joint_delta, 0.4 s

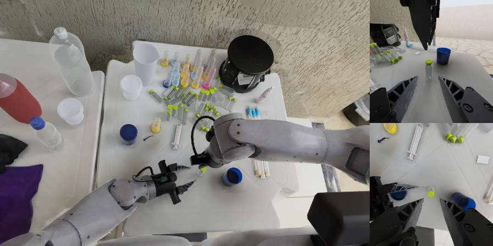R joints -37 -62 0 -107 141 18 -82, 267 -8 108, 0 0 -100, 17 -99 0, 33. L joints 88 -42 -30 -83 -24 -26 -21, 249 37 42, 32 -88 -34, -94 -35 1, 43. Camera 58 197 880, 41 -16 -90, -5 -99 15

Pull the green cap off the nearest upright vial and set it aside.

R495496492511488499512499 L493481504512507506502499
